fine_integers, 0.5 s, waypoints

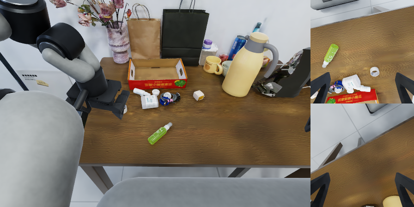R 250 -341 264, 0 0 -100, 50 87 0, 89. L 331 191 246, 9 0 -100, 21 98 2, 89. Base. Camera 62 58 554, 70 0 -71, 0 -100 1
24987,-34125,26401,-8136,-30298,14,8928,33094,19056,24605,3183,30371,172,8893,0,0,0

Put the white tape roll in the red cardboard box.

24988,-34114,26380,-8126,-30295,20,8928,33105,19068,24604,3183,30364,194,8893,2522,-231,0
